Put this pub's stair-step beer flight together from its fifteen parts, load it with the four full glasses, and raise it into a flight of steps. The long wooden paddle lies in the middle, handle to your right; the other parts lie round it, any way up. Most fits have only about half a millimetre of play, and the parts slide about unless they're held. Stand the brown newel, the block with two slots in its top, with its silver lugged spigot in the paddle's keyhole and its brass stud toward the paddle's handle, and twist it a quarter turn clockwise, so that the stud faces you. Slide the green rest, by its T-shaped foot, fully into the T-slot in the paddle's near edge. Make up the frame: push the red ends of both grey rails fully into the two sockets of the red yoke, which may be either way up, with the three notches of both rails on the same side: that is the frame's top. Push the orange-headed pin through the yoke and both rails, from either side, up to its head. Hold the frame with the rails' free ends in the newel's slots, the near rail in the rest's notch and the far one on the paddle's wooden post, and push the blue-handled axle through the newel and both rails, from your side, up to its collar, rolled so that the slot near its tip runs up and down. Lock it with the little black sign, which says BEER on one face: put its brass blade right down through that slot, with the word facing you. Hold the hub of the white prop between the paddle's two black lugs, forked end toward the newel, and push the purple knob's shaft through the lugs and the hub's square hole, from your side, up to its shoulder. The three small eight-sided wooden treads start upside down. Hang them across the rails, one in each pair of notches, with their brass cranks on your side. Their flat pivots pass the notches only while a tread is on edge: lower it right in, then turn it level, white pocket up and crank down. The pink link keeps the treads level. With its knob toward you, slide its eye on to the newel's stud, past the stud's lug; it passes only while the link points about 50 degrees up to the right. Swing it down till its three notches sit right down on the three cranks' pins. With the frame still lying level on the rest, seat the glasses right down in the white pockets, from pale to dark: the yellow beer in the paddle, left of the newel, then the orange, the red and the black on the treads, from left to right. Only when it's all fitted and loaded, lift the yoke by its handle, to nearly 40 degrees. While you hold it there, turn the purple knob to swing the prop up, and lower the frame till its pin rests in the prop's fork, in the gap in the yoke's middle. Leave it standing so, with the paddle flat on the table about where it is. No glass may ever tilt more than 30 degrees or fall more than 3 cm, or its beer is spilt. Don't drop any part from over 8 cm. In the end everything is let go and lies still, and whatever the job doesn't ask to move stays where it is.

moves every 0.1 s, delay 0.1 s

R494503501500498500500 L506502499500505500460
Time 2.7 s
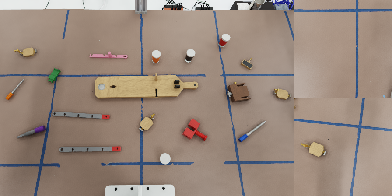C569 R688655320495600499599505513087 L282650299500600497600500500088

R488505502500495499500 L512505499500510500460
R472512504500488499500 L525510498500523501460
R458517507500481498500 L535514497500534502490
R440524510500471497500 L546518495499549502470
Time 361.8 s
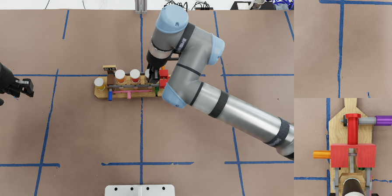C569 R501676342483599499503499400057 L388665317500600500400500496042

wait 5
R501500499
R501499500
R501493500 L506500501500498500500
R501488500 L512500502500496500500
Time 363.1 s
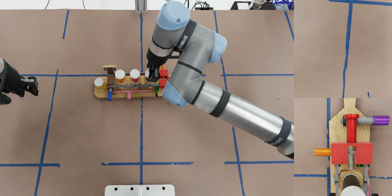C569 R501672342483598499504499400057 L394665318501600500401501489042

R515487495505488494500 L593501517500467498500
R525492492508480490500 L600500518500465498500
R543497486513468483500 L603500518499465498500
R557500479516458477500 L605499518499465498500
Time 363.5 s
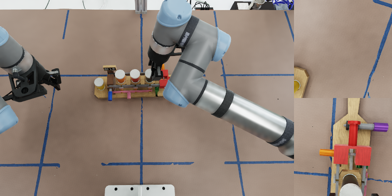C569 R503668341486599501512503401057 L414665322502600500407502464042

R570500473517449472500 L606499518499466498500
R579499470517444468500 L607500518499467497500
R585499468514441465500 L607500518499468497500
R588499467513439462500 L607500519498468497500
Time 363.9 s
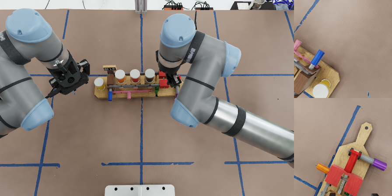C569 R519668336504599514550510414057 L439665327504600501421504439042

R588501468510439460500 L607500519498468497500
R586503468508439459500 L607500519498468497500
R581512470505441458500 L607500518498468497500
R576520472504443458500 L608500518498468497500
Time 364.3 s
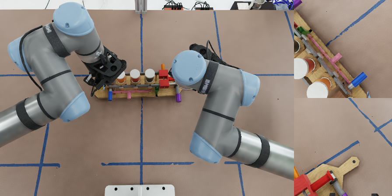C569 R540669328524592531586494450057 L464665332506600501440504420042

R565529476502450462500 L608502518497467497500
R556536479501456466500 L608504518497466497500
R542535484501467474500 L607508518496465496500
R531532488500476481500 L606513518496464496500
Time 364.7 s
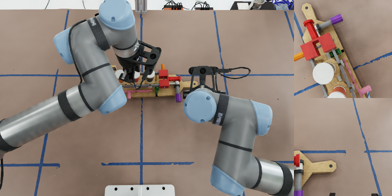C569 R557675323535581547593466489057 L490666337509600501465504407042

R519523492500486488500 L598517516496466496500
R512516495500492493500 L590519515497469497500
R506509497500496496500 L572518511497476498500
R503505498500498498500 L556517508498483498500
